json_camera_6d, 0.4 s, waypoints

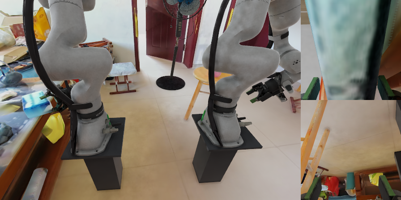R 630 -13 919, -62 53 58, -28 55 -79, 91. L -571 32 770, -62 48 -62, 2 80 59, 91. Camera 847, 0 -82 -57
{"right": {"position": [0.630, -0.013, 0.919], "rotation": [0.738, 0.647, 0.192, -0.276, 0.548, -0.790], "gripper": 0.091}, "left": {"position": [-0.571, 0.032, 0.770], "rotation": [-0.782, -0.354, 0.512, 0.024, 0.804, 0.594], "gripper": 0.091}}

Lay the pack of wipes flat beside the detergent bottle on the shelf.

{"right": {"position": [0.630, -0.013, 0.919], "rotation": [0.737, 0.648, 0.191, -0.276, 0.547, -0.790], "gripper": 0.091}, "left": {"position": [-0.570, 0.032, 0.772], "rotation": [-0.787, -0.345, 0.512, 0.034, 0.804, 0.594], "gripper": 0.051}}
